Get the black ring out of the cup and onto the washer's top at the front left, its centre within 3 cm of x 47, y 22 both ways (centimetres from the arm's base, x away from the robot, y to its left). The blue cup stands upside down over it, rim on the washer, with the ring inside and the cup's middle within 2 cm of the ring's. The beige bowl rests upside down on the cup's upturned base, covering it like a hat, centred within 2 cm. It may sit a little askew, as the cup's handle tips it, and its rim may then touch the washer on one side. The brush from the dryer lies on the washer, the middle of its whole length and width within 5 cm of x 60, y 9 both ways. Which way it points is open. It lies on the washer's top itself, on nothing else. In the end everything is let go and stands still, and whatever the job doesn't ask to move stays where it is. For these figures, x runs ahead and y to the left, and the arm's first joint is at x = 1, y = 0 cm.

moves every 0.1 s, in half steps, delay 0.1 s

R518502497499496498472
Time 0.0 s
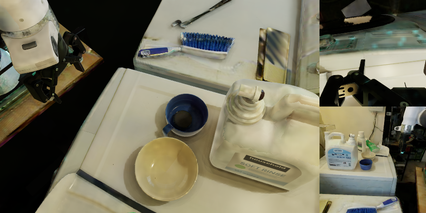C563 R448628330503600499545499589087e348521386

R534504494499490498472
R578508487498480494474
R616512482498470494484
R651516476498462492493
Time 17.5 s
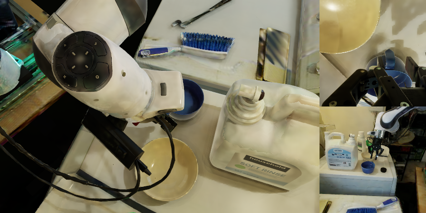C563 R500640318523594525428499570038e394526357

R501508502
R503516503
R508534506
R513552509499498498500
R517558507
R519558507
R516546504
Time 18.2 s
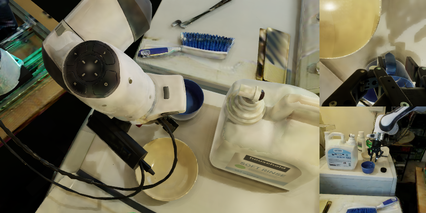C563 R501646319523594526428498569038e396527356

R514532504
R511516501
R510508499
R508502500
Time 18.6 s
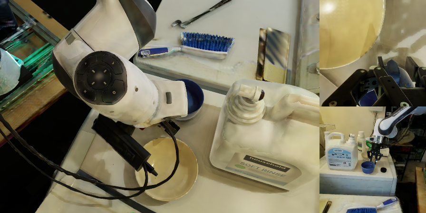C563 R502650320522594526427498569038e399529355

R508502500
R508502500497502497461
R508502500497502497461
R506504500499502498464
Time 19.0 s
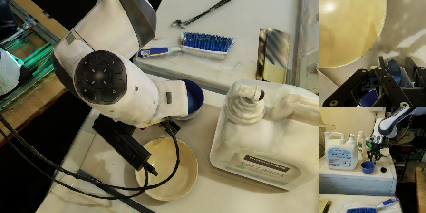C563 R503650320523594525427499569026e399529355

R502504499499502498473
R498504499500502500482
R495504497500500500482
R495504497500500500482
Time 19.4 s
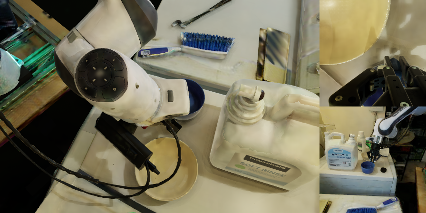C563 R504650320524594525428500569017e399529355

R495504497
R495504497
R496504499
R496504499
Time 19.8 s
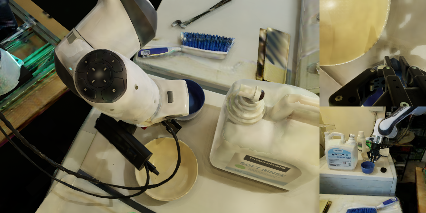C563 R504650320524594525428500569017e399529355

R496494499
R496486499
R496464499
R496442499
R496434501
R495430504
R493442506
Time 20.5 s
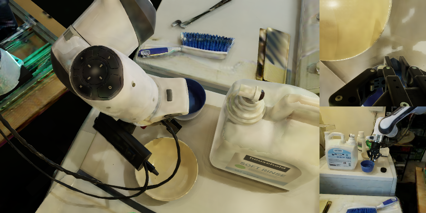C563 R504647319526594524428502570017e398528355

R491456505
R491468505502500506490
R491476505502500506490
R491478505502500506490
